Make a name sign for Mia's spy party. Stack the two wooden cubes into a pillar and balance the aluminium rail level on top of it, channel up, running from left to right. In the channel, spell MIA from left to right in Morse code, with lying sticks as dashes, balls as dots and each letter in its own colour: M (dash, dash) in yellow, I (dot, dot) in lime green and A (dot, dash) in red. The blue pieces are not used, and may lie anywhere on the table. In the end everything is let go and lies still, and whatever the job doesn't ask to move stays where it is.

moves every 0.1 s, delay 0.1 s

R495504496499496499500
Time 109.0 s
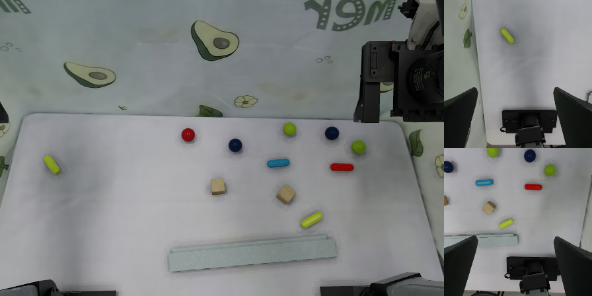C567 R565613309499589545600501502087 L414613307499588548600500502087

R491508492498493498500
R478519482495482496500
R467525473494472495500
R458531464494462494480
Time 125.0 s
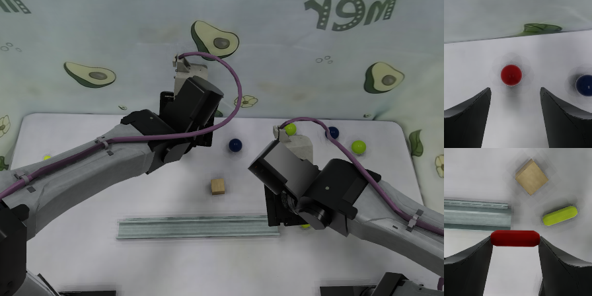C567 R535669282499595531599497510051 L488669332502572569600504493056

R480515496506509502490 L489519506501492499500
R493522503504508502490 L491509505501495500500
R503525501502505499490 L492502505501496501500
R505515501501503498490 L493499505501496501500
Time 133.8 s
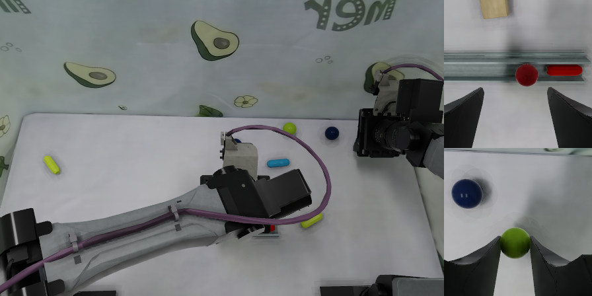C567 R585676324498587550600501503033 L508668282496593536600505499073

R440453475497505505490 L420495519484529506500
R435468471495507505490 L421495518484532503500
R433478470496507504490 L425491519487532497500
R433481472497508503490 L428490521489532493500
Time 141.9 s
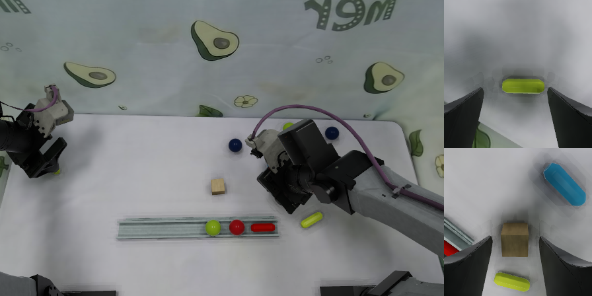C567 R540683298472592526567500574053 L407680317527592528567503426073

R501508497498499498500 L502521489495500498500
R501507498 L502519489495500498500
R501506498 L502518489495500498500
R501506498 L501518490495500498500
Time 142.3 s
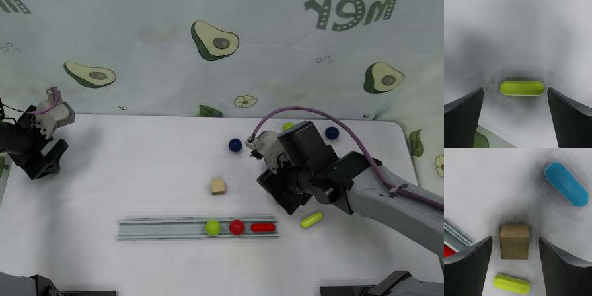C567 R540684298472592526567500575053 L407681317527592528567503426073

R501506498 L501518490495500498500
R501505498498500499460 L502514491495500499460
R501503499499500499460 L501507495498501499460
R500502499499500500464 L500503499500501500460
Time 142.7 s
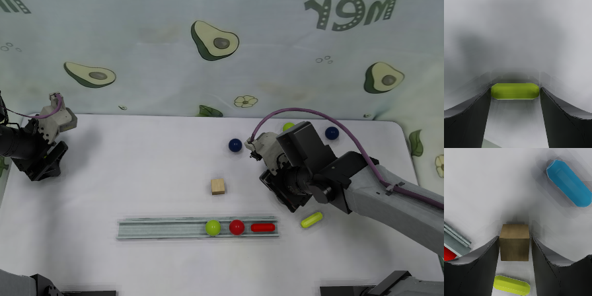C567 R540685297473593524566500575032 L407685315528593524567499426053

R500501500499500500472 L500503499500501500460
R496489506502500502472 L498488505502500501460
R492478511505500503472 L496472512505500502460
R490466511504501503490 L501454508504497502490
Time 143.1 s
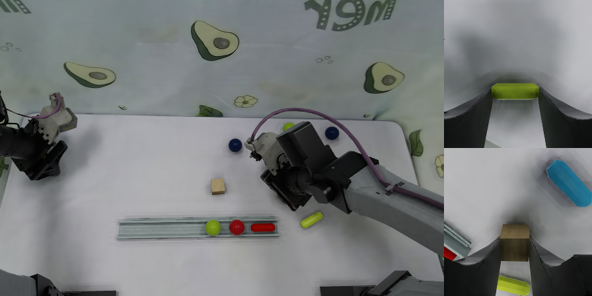C567 R540685297473593524566500575029 L407685315528593524567499426051

R489454512505502504490 L506437506504493503490
R482453511504506503490 L522441493500484505490
R476458508501511502490 L536454483495475506490
R465471506499519499490 L548476468491467506490
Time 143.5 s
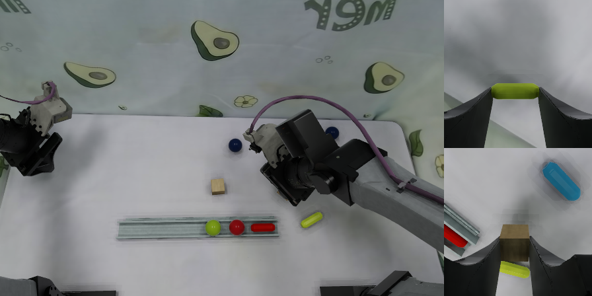C567 R540678298474594523567501574029 L409674313526594524571499429051

R459482506497526497490 L550493457489461506490
R452486507498533497490 L551499453491458506490
R449483511502538499490 L549496457496457507490
R446479515506540501490 L549492462503459507490
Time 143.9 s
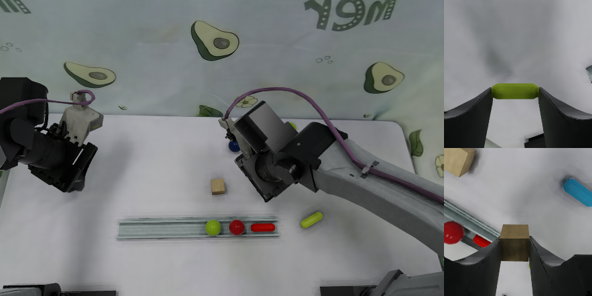C567 R525672297483596521580501560029 L430671299512598517588497452051

R446478515508542502490 L548491464508460505490
R454481514509539503490 L547493466512463502490
R460484514510535504490 L546494468515465499490
R473494512509527504490 L536506477515470497490
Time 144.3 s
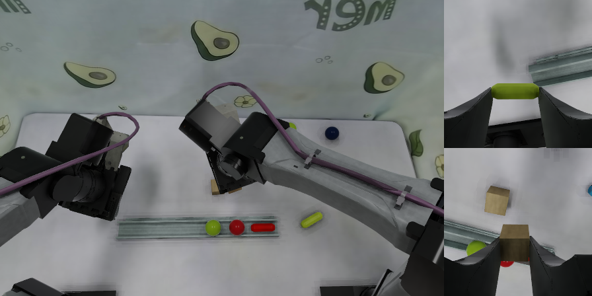C567 R509669300493596528595498530029 L448670284502597523597503476051

R481503511508520503490 L527517486514473496490
R489507508506513502490 L511520494509479497490
R492506507505508502490 L503517499507485499490
R495501505505505501490 L500507504505490499490
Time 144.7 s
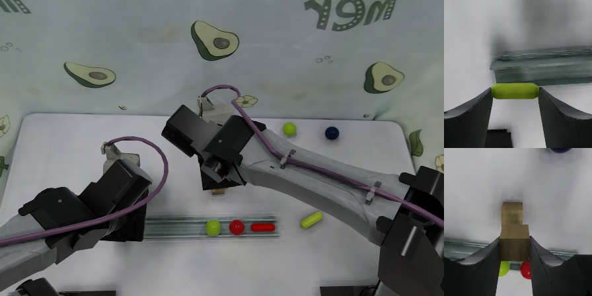C567 R504671301497595532599498514029 L457676278500595532600502494051

R498500503503504500490 L499501504504494500490
R500500501503503499490 L499498504504496501490
R500500501503502499490 L499497504504497501490
R500499501503502499490 L499497503503497501490
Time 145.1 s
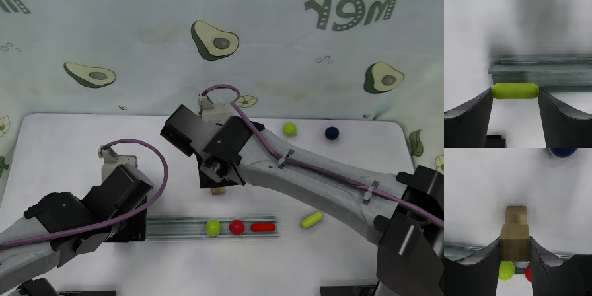C567 R503672302496594534599500511029 L457679278499594534600501500051

R500499501503502499490 L500496503503498501490
L500496503503498500490
L500497503
L500497502
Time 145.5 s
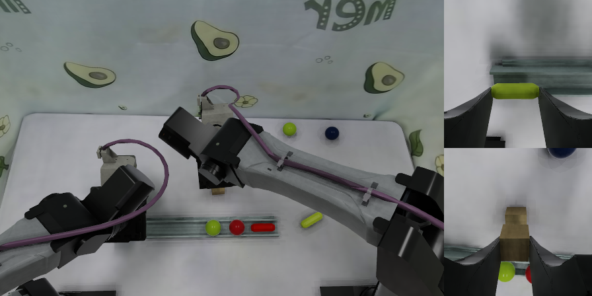C567 R503672302497593536599499510029 L457679279497593536600502502051

L501497501
L501497501
L501498501
hold
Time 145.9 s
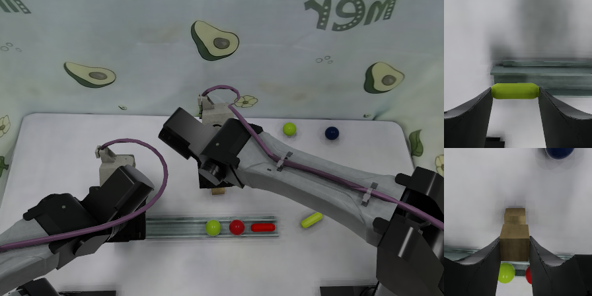C567 R503672303498593537600499509029 L457679279497593537600502503051

hold
R499507499
R499514499499499500490
R500517498
R501517498
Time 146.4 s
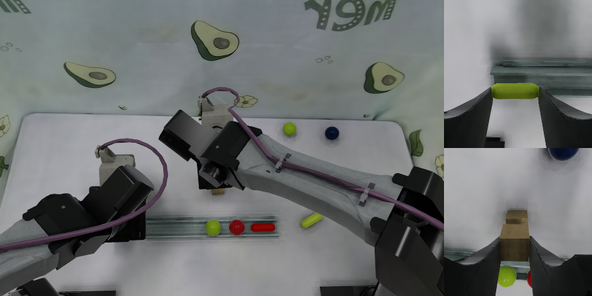C567 R502674303497593537600500510029 L457678279497593537600502503051

R501512498 L502506498
R501507498 L504513496
R500504499 L502517495
R500503499 L497521492497499502490
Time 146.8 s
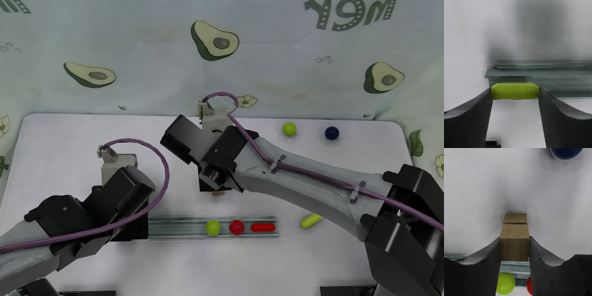C567 R502677303497593537600499510029 L459679280500592539600499502051

R500503499 L496517493497498503490
R500503499 L496512494497499503490
R500502499 L496508496498499502490
R500502499 L496508496
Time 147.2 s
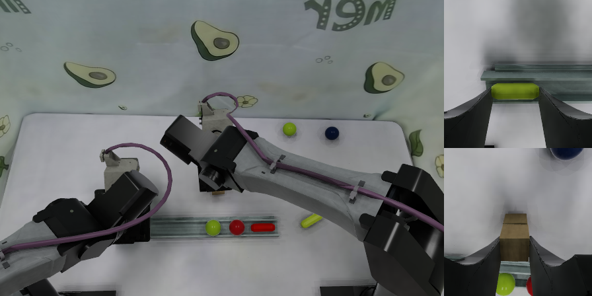C567 R503677303498593537600499510029 L459682279499593538600500503051

R500501499500499500520 L496508496
R500500499500499500520 L496508496498500503490
R495484502501499503517 L496506497499500502524
R490467506503499506500 L498503498500500501523
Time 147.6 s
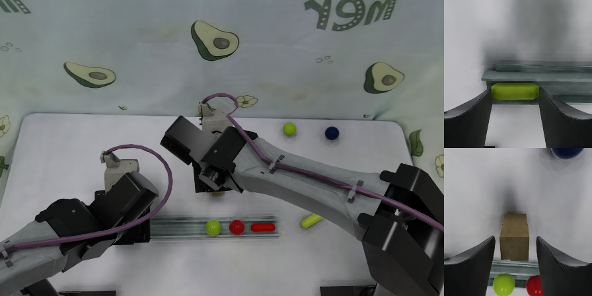C567 R503678302498593537600499510047 L458683278498593537600501503052

R490447506504499506500 L504489504502500498520
R490429507505499506500 L510475510505500496500
R499428504504498506522 L514457512506501496500
R508434502503497505522 L518443515507503495500
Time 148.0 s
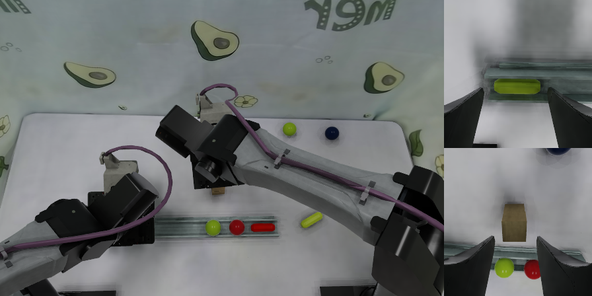C567 R503668302499594535599497510052 L458681278497593537600502503073

R532454496501493503513 L529440522508506496482
R551470493499490502500 L538443527508509497482
R572479489498488502500 L550459535509512499490
R579483488499486502500 L555475538509513501500
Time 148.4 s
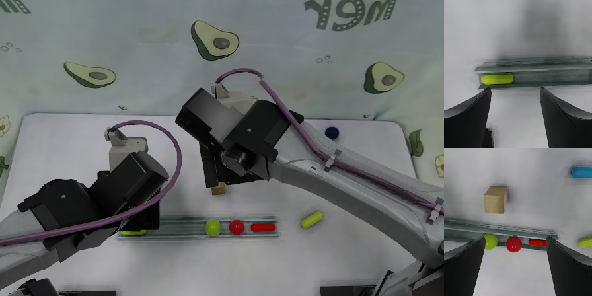C567 R514657299497594533599498516069 L468664285503590543600498497055

R580483486500486504500 L560487542510513501500
R579484486501487504500 L562490545512512500500
R579485485503490504500 L563490546513511499500
R579488484503493503500 L563490546513510499500
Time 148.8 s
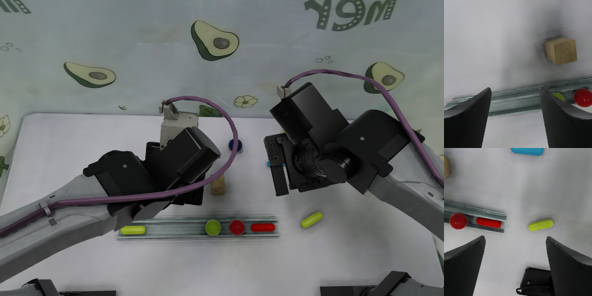C567 R543653295492595531597501522069 L488662298510585551599498485055

R580489482504499502500 L563489547514509499500
R579490483505503501500 L564489547514508499500
R574491484506507501500 L564490547514507500500
R569491485507509500500 L563490547514506500500
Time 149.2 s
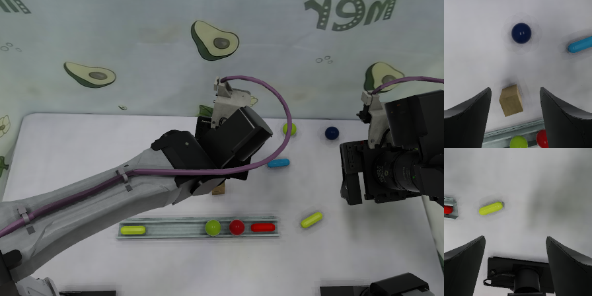C567 R572650290494593536599501512069 L510662313516577561597498477055

R550494487505506499500 L563491547514506500500
R533495490504502499500 L564491547514505499500
R513497493503498500500 L561500545513504499500
R504498495502497501500 L557509542512504499500
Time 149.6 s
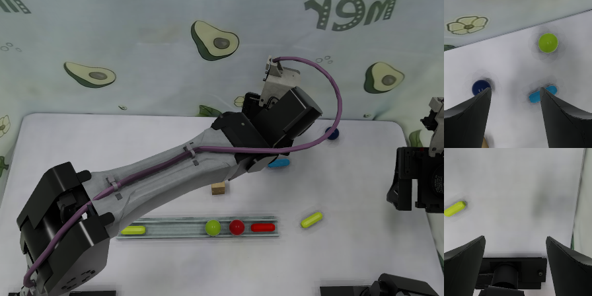C567 R590649287501591541600499499069 L532662328521568570596499472055

R498498496501497501500 L543524532509503501500
R497498497 L531534524507503501500
R498498497 L517528514505502502500
R499498497 L508520507503502502500
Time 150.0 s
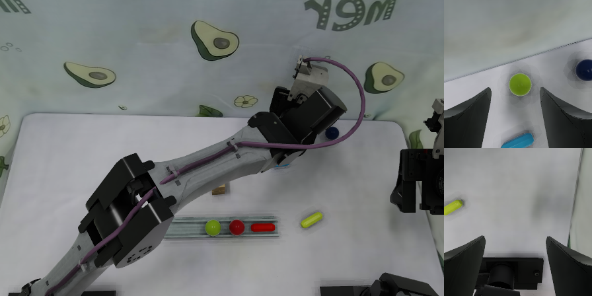C567 R590649287500591541600499501069 L546672338524562575595500470055

R499497498 L505504504503501501500
R499498498 L504498503
R499498499 L502500501
L502500502
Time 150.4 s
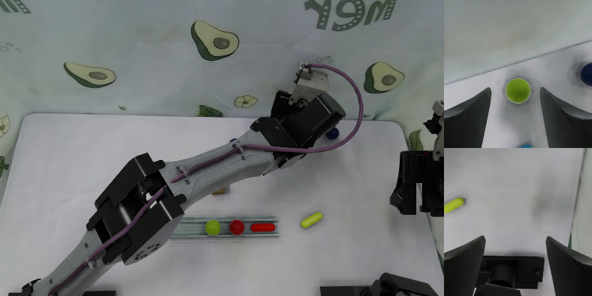C567 R590648286499591541600500502069 L547675339524560576595501470055

L502500502
L503500501
L503500501
L503499501
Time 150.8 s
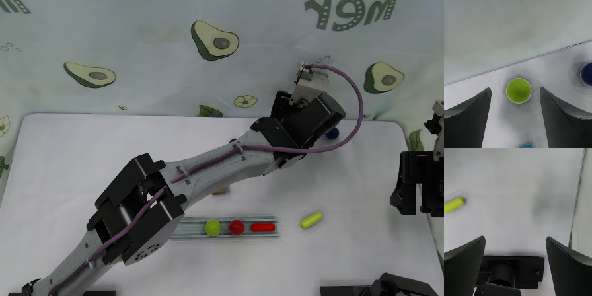C567 R590648286499591541600500502069 L547675339523560576595502469055

L502498501
L502497501
L501497501
L501498501
